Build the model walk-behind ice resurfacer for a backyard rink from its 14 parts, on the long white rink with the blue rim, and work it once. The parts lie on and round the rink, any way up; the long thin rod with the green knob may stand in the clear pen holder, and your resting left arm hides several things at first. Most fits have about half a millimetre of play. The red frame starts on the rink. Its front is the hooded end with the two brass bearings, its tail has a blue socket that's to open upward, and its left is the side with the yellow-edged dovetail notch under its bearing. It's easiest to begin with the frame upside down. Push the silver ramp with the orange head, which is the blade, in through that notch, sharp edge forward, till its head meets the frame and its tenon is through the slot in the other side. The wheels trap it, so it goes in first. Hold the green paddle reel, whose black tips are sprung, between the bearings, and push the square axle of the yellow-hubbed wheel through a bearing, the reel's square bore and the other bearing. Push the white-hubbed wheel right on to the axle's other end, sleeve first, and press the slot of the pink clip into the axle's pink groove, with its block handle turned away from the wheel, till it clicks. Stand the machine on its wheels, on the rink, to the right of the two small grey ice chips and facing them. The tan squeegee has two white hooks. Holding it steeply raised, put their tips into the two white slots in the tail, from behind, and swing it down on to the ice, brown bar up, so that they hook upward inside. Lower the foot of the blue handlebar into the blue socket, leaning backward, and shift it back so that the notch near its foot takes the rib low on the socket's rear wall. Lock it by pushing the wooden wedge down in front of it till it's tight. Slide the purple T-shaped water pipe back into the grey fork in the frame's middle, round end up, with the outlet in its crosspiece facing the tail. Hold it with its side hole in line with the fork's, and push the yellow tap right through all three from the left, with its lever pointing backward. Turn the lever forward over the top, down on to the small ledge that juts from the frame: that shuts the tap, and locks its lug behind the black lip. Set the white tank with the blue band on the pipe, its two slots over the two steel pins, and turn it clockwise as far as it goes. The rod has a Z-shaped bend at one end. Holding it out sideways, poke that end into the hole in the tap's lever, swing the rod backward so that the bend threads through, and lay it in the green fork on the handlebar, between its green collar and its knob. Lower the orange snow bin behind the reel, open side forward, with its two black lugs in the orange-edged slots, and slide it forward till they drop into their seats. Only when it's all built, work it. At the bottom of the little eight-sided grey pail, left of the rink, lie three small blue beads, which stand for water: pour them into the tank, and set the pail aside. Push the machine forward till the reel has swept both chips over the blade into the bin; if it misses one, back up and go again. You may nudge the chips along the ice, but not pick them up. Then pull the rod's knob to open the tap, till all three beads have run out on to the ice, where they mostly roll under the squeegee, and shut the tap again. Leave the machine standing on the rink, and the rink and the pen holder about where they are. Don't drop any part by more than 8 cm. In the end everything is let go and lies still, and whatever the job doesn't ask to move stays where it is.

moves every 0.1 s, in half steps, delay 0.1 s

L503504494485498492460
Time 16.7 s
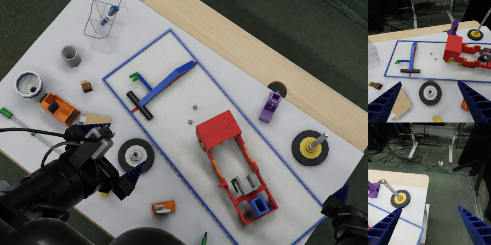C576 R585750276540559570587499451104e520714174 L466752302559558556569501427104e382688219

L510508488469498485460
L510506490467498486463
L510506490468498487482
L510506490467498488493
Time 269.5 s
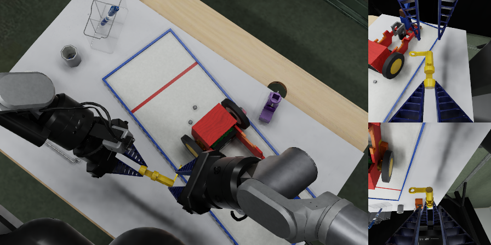C576 R488756284451587512459489410034e565661234 L474765289573556461459490409020e381676296

R488528504499500498500
R491522505
R492518506
R493516504e494524497
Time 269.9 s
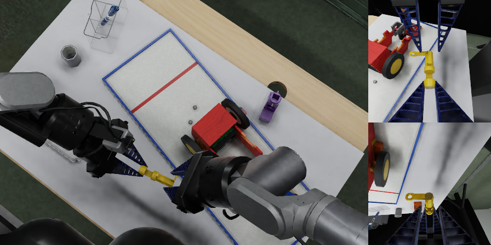C576 R486761284452587511459489409034e562664236 L474765289573556461459490409020e381676296

R495516503e496524493
R492512502
R493512504
R495508503
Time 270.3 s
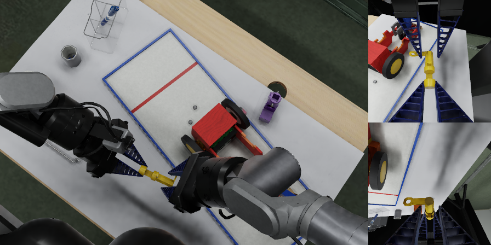C576 R484764285452587511459489409034e561668236 L474765289573556461459490409020e381676296

R496506502
R497508504
R499506503500502500466
R501502502500502500466
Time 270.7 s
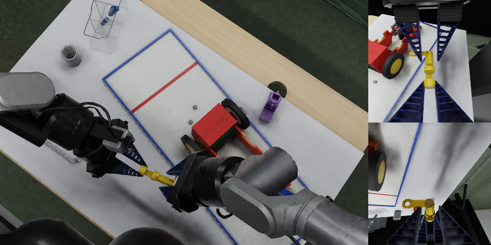C576 R483766285452587511459489410026e560669237 L474765289573556461459490409020e381676296

R500500500501500502481
R500500500501500502484
R498500501500500500484
R499500503500500500484
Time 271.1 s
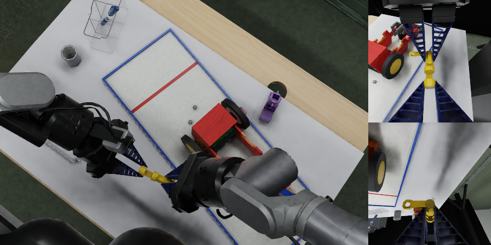C576 R483766285452587511459489410016e560669236 L474765289573556461459490409020e381676296

hold
hold
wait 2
L502498499500500500516
L502498499500500500516
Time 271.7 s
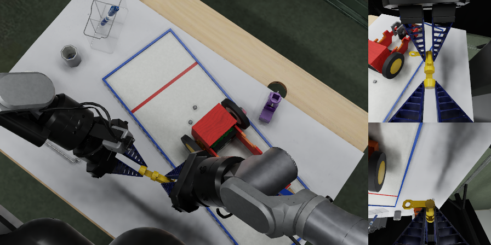C576 R483766285452587511459489409016e560669237 L474765289573556461459490409021e381676296

L500500500500500500512
L500500500
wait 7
R506472499500508513490
R512442496502516529490
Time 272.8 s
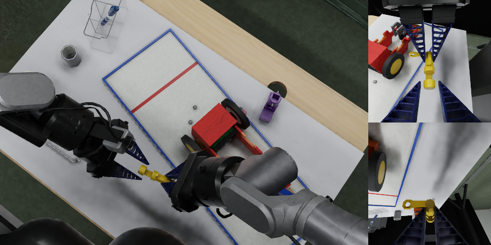C576 R483765285450586511458488410016e561669235 L474765289573556461459490409034e381676296

R519434497502520533490
R513436495501522531490
R514440497501524531490
R513444495503522530490
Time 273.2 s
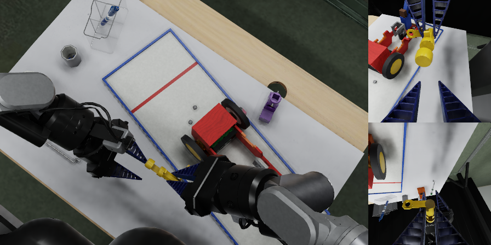C576 R487752284435573521449478417016e571671222 L474765289573556461459490409034e381676296

R514450497501526527490
R514452497499526528490
R513458495498526526490
R516464496497530524490
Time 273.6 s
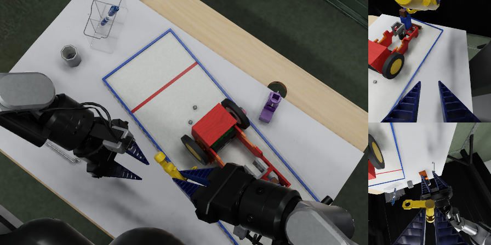C576 R490741284426559534440467427016e576675207 L474765289573556461459490409034e381676296

R513468495498528522490e505518434 L482482517503496496500
R515474494497528520490e502516440 L465464532504492495500
R510482497498520513490 L467472527501492497500
R510486497497520511490 L505488518504484491510
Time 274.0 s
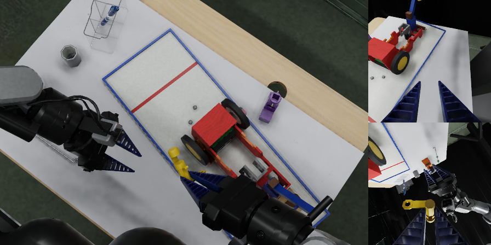C576 R493736284427549548432456441016e578677195 L470761293575555464462493408034e378673294

R513484495496528514490 L534498521509472486510
R515490490492532515490 L544500519506468486505
R513494491492532515490 L547502520506466486500
R515500490490534512490 L551502523504466486500
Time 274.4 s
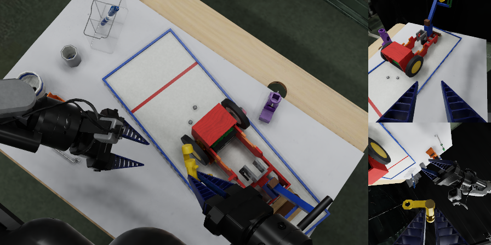C576 R497733284434543562426447458016e579676189 L476760298585550483480501402043e375677287

R514506488488534511490 L551502523502466487500
R513508491488530507490 L554502528502464490500
R513514491487532505490 L554502525501464493500
R514518492486532503490 L561502524498464496500
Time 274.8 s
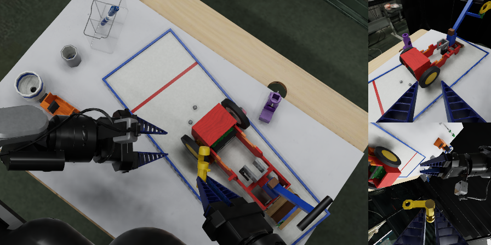C576 R501734283449545573422440483016e580672191 L487761304590543508507504400043e377687279

R510522490484530504490 L563504525496466497500
R512526493485530501490 L569502527495468498500
R510530493484528500490 L567504528490468503500
R503522494489518501490 L547500516495482503500
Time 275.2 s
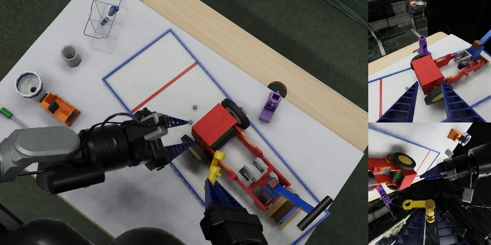C576 R506741281469555578422439513016e579675195 L501763312584545532536500407043e386696279

R506522494488516499490 L549500515494486506500
R515534494483522498490 L556508525488478511500
R504526495487516498490 L555498518493484508500
R507530496486516496490 L552500517490488512500e563516530
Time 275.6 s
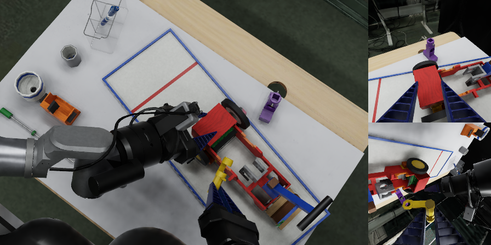C576 R507746280479562576424441527016e576679198 L510763315577550539546498411043e396700286

R513542495482522496490 L556508525484486517500e582512538
R511532499486518496490 L554498525490488512500
R511538499486516494490e479516536 L552502525491492516500
R514550497480520492490e473516546 L557510526485492524500
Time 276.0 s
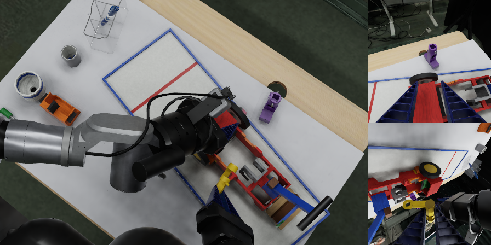C576 R510754279491571570427448544016e572684203 L520765319567562540554495416043e411702293

R511538499486514494490 L551498527491494516500
R512540501486512494490 L546502523492498518500
R515548499482514492490 L542510523490498524500
R512542501485512492490 L547498525492500518500
